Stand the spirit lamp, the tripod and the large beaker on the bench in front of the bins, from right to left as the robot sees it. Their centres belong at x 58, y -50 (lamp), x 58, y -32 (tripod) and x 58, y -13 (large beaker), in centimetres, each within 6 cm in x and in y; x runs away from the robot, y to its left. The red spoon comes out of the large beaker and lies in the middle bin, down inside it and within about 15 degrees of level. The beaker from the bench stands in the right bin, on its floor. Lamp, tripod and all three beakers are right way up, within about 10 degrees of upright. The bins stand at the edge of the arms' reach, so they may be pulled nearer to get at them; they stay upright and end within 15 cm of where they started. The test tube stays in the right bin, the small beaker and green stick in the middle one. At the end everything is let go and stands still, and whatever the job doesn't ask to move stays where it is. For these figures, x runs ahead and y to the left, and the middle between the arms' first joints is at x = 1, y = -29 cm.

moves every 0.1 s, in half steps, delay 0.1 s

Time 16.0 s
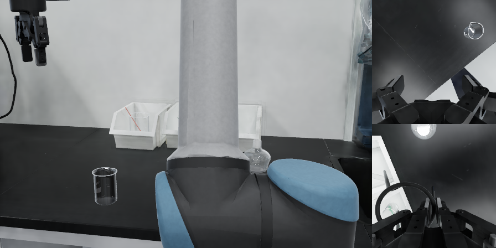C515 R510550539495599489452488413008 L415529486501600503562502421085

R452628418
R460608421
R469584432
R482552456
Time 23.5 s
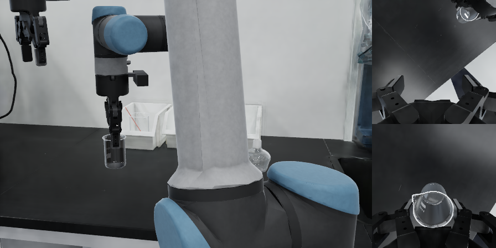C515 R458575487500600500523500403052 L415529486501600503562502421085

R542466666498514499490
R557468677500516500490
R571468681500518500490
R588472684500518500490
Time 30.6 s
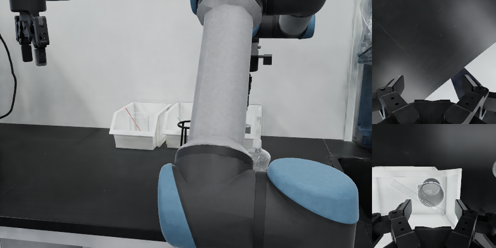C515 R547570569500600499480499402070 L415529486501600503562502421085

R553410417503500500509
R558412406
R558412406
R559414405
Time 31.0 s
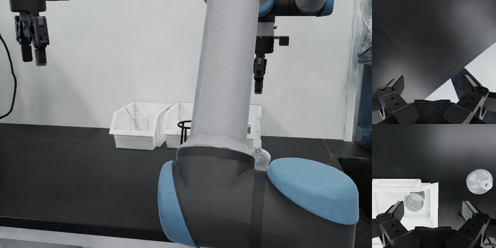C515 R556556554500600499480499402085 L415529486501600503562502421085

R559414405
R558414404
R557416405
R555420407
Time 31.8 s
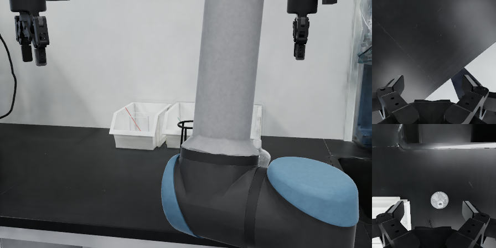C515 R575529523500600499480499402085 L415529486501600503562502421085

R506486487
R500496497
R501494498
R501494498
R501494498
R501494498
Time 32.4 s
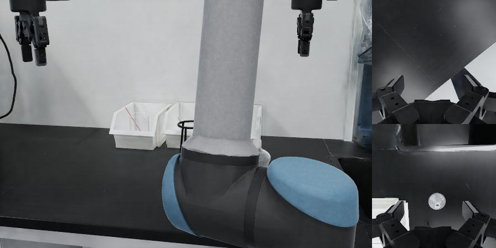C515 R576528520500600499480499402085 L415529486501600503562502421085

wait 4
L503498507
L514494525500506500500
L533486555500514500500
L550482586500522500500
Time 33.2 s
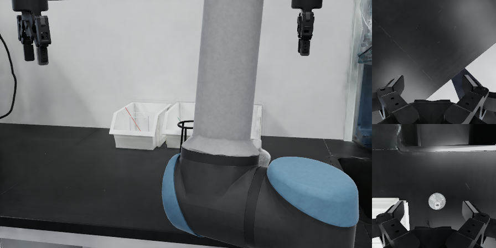C515 R576527520500600500480500402085 L416528488501600503560502420085

L565484614499528502500
L575492638499532502500
L585506657499536502500
L590522675500540500500
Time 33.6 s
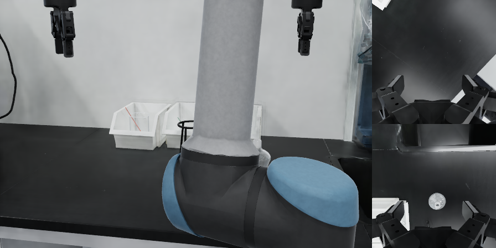C515 R576527520500600500480500402085 L426526505500600502547501412085

L593542685499542502500
L592562689499542502500
L587584686499542502500
L577600679498542499500
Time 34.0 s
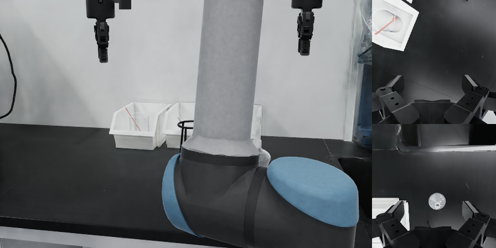C515 R576527520500600500480500402085 L443532538500600501523501403085

L568612665498540499500
L558616648497536500500
L547614625499530502500
L534602602500526500500
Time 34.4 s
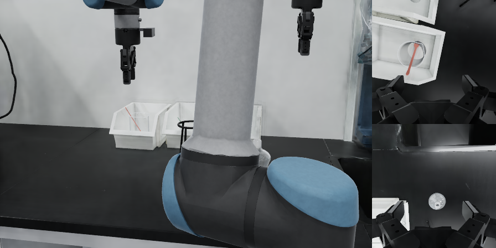C515 R576527520500600500480500402085 L458554571500600500495500400085

L523580572500518500500
L512552545500512500500
L503524519
L498508506
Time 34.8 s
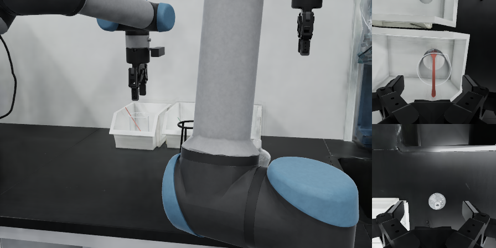C515 R576527520500600500480500402085 L462567583500600500484500401085

L498502503
hold
hold
hold
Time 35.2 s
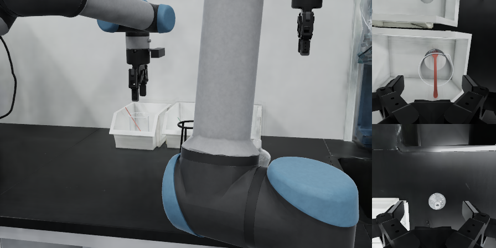C515 R576527520500600500480500402085 L462568584500600500484500401085

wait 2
L498536499500504500500
L499602494500510500500
L497630490500514500500
L499586492500508500500
L499528494
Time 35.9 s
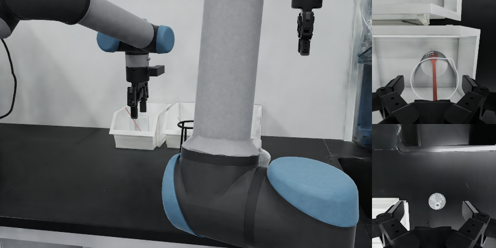C515 R576527520500600500480500402085 L461583583500600500479500402085

hold
hold
hold
hold
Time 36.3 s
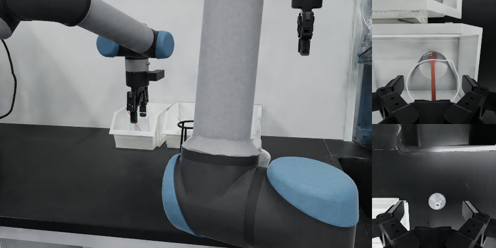C515 R576527520500600500480500402085 L461585583500600500478500402085

L503498500500500500460
L503498500500500500460
L503498500500500500460
L501498498500500500460
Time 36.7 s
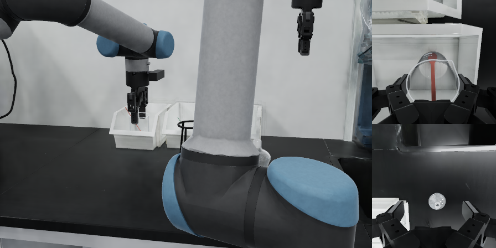C515 R576527520500600500480500402085 L461585583500600500478500402069

L501498498500500500460
L500498500500500500460
L502472501500500500460
L502448501500500500460
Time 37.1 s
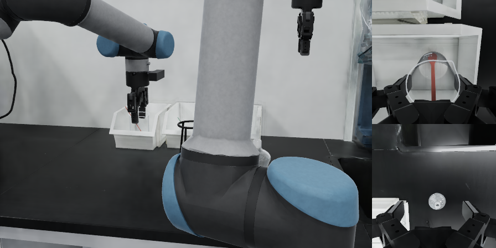C515 R576527520500600500480500402085 L461585582500600500478500402065

L500422490
L498414479
L495412445
L493416419
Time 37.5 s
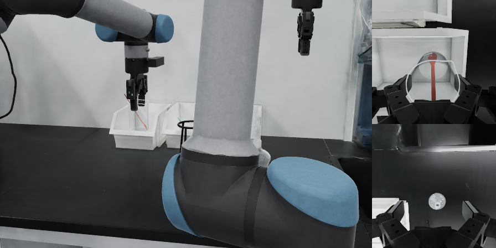C515 R576527520500600500480500402085 L461572580500600500478500402065

L490422403
L491424405
L492442424
L496456443
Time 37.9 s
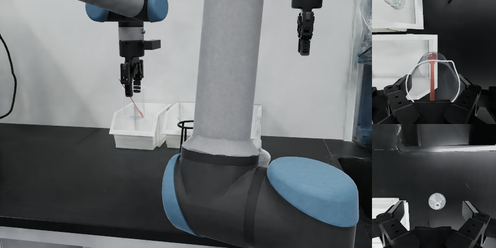C515 R576527520500600500480500402085 L459559564500600500478500402065

L497480473
L498490489
hold
hold
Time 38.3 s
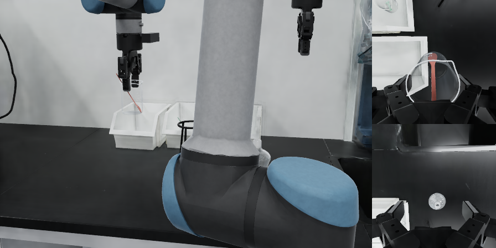C515 R576527520500600500480500402085 L459555559500600500478500402065

hold
L500504497500504500490
L500516493500514500490
L501534484500528500490
L503550475500542500490
L502564465500554500490
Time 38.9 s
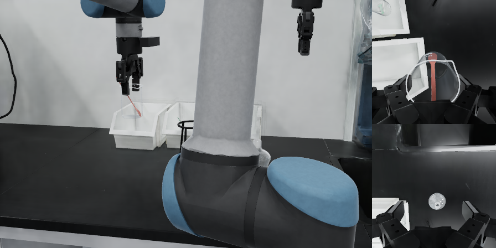C515 R576527520500600500480500402085 L459559557500600500468500405065

L501574460500562500490
L498578454500566500490
L494578452500566500490
L493574451500564500490
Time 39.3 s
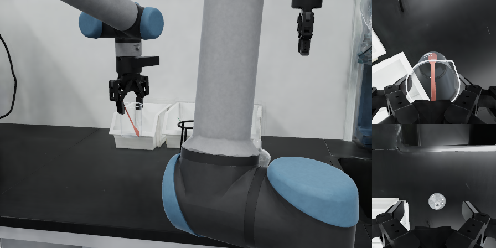C515 R576527520500600500480500402085 L459572549500600500435499424065

L493566451500560500490
L492556455500552500490
L492542465501540498490
L495526479501524498490
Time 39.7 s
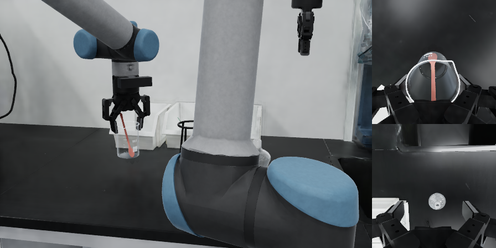C515 R576527520500600500480500402085 L457584541500600499412499452065

L497510490500510500490
hold
hold
hold
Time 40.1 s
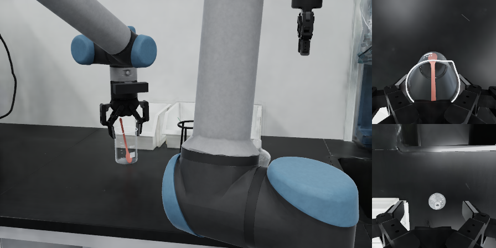C515 R576527520500600500480500402085 L457586539499600499409499458065

hold
L502500501501502498520
L502500501501502498520
L502500501500500500520
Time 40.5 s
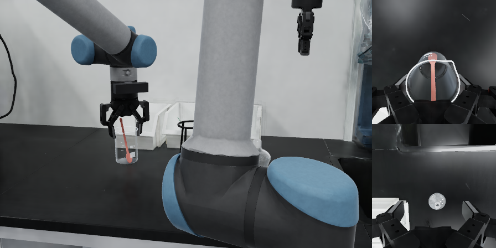C515 R576527520500600500480500402085 L457586539500600500409500459068

L500500500500500500514
L500478500
L500456500
L501450498509498504500
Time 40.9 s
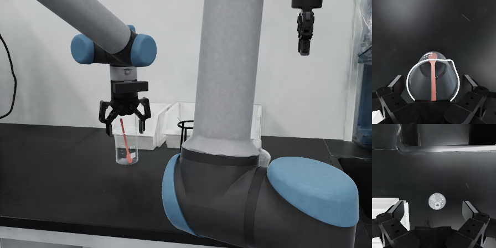C515 R576527520500600500480500402085 L457586539500600500409500459085

L501462498516498509500
L501478496528500512500
L501482496533500516500
L502488494539500518460
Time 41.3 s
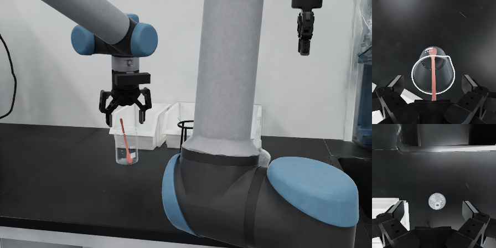C515 R576527520500600500480500402085 L457578538495599512409500459085

L503486495539500518460
L503488492537500516460
L503486492537500516462
L502486494537498516476
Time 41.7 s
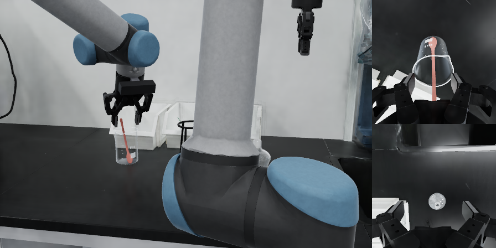C515 R576527520500600500480500402085 L458575537484592535409500459048

L502486494539500518488
L502486494539500518500
L503488492539500518500
L503488492536500515500
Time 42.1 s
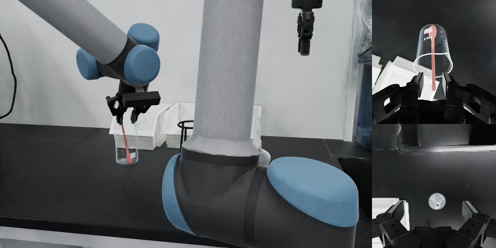C515 R576527520500600500480500402085 L458573536475579556409500459030

L503488492533500516500
L502492497525500513500
L502494497519500508500
L501500498509500504500
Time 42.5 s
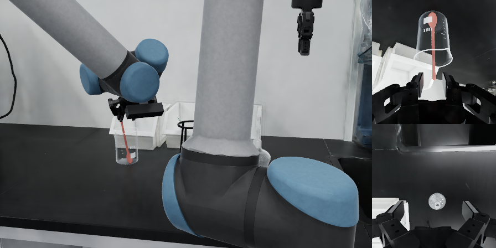C515 R576527520500600500480500402085 L459570535468564570409500459030

hold
hold
hold
hold
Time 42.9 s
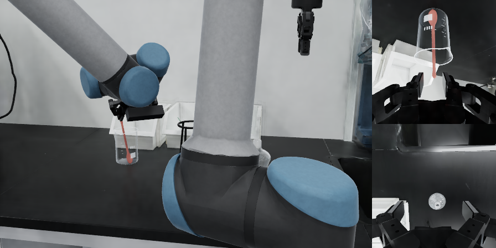C515 R576527520500600500480500402085 L459570535468561572409500459030

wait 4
L495508518503498502500
L478524556514494508500
L459538586524492512500
L455536578522492510500
L473518542511494505500
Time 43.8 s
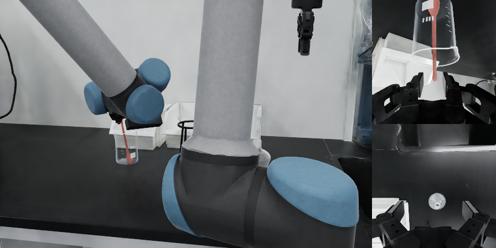C515 R576527520500600500480500402085 L454575545463553576410500456030

L491502513
L499496504
L499496504
L499496504
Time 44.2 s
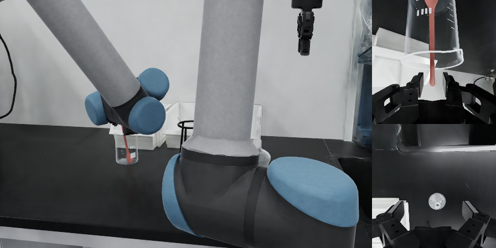C515 R576527520500600500480500402085 L452577548460550577411499455030

hold
hold
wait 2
L500500500500500500470
L500500500500500500470
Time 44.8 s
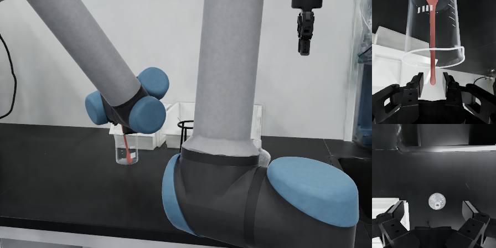C515 R576527520500600500480500402085 L452576548460550577411500454029

L500498500500500500472
L500498500500500500487
L500500500500500500491
L500500500500500500491
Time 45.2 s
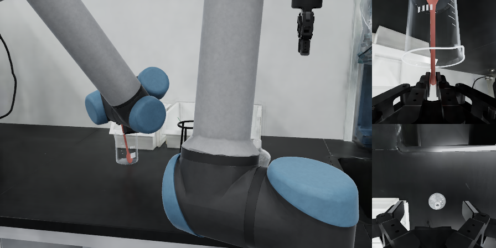C515 R576527520500600500480500402085 L452576548460550577411500454009

L498478503500500500491
L494456508
L490418518
L488400524
L487388525
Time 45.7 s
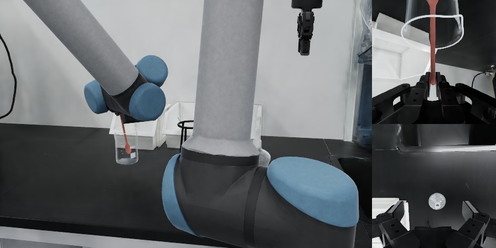C515 R576527520500600500480500402085 L451567550460550577411499454009

L488392524
L490416518
L494438513
L497472505
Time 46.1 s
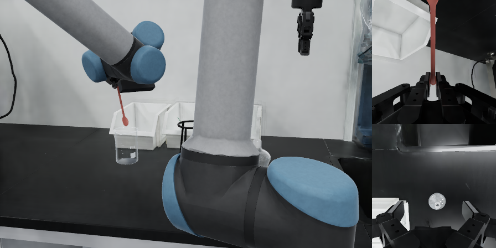C515 R576527520500600500480500402085 L449549554460550577411500454009

L498486503
hold
hold
hold
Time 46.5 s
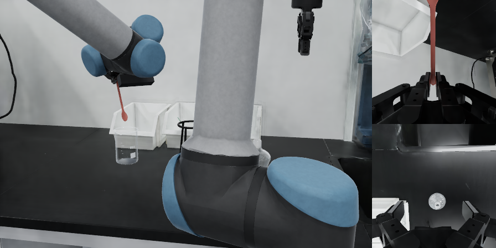C515 R576527520500600500480500402085 L449547555460550577411499454009

hold
L505500503500502500491
L516504511494504501491
L533508523488508504491
L548512536480512508491
L562516548473518510491
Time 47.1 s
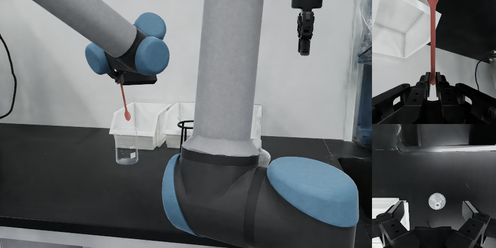C515 R576527520500600500480500402085 L453547558462553576410497457009

L575522557468522511491
L585526564462526512491
L591528569459528513491
L595530574458532512491
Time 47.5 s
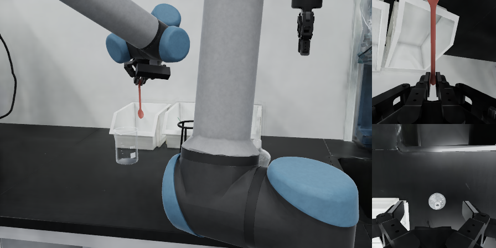C515 R576527520500600500480500402085 L466550568469566568405483473009

L595532574457536509491
L595536574457542509491
L591536569458544507491
L588536566459546503491
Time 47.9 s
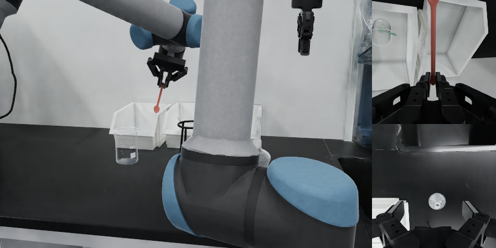C515 R576527520500600500480500402085 L482554580478579557403475497009

L580534561461546500491
L573532556462548498491
L564530548468546497491
L559528541470546494491
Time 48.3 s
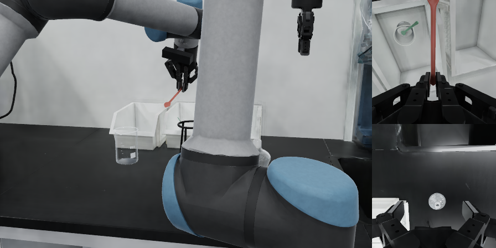C515 R576527520500600500480500402085 L498560592493592538409479536009

L549526534474542492491
L541524529477540491491
L533522523481534492491
L527520517484530491491
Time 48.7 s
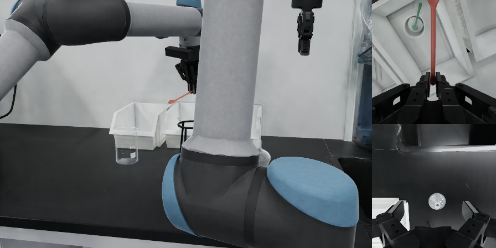C515 R576527520500600500480500402085 L506562598506597525420490559009

L519516511489524492491
L513514506492518494491
L507512505495512497491
L503512502497506498491
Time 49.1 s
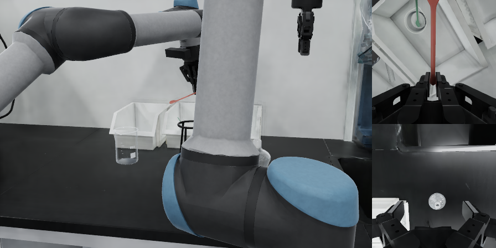C515 R576527520500600500480500402085 L511564600515598515431499572009

L500510500
L500510500
L499506502
L499506502
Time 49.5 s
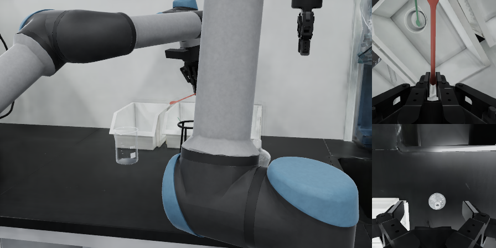C515 R576527520500600500480500402085 L511564601516598514432500573009

L498506499
L500504500
hold
hold
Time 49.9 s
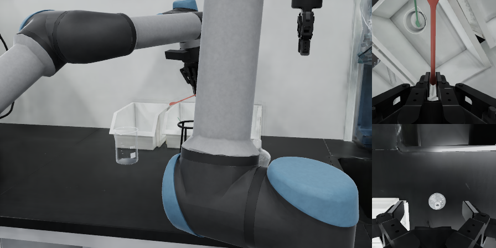C515 R576527520500600500480500402085 L511565601516598514432500573009

hold
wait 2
L505542503496500495491
L515630513487502484491
L519706515480504473491
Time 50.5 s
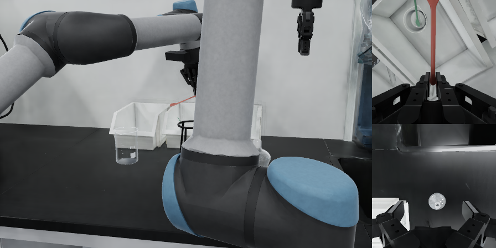C515 R576527520500600500480500402085 L512569601518598513432503573009

L512692511481506475491
L503606502490504486491
L500534500
L500506500
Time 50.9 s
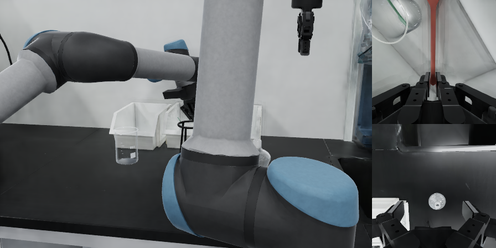C515 R576527520500600500480500402085 L514596603530595503435518574009

L501504498
L501504498
hold
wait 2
L500502500499500502514
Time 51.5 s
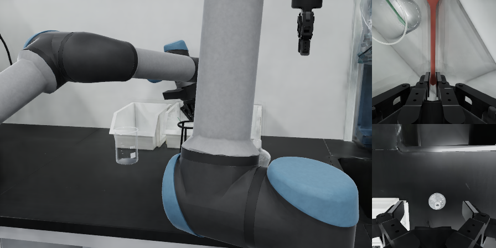C515 R576527520500600500480500402085 L514597603530595503435518574009

L500500500499500502509
L500500500500500500509
hold
L501476498
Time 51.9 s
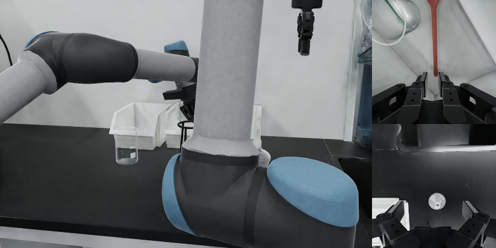C515 R576527520500600500480500402085 L513598603530595503435518574018

L502450501
L502414501
L502392501
L498380496
